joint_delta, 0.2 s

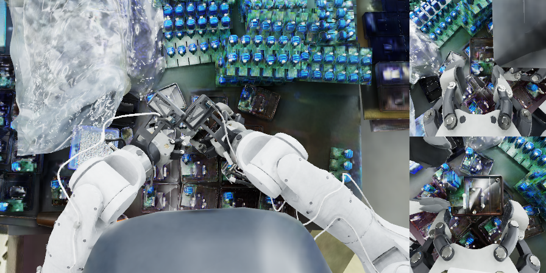R joints -69 -57 49 -122 -58 7 64, 379 -33 121, 49 49 -72, 71 -71 0, 96. L joints 87 -76 -64 -126 73 -12 -62, 374 24 160, 56 -55 -62, -70 -72 0, 46. Camera 189 -17 1010, 18 -1 -98, -7 -100 0

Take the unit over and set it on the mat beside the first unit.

R500500500500500500500460 L494495505513505500508499
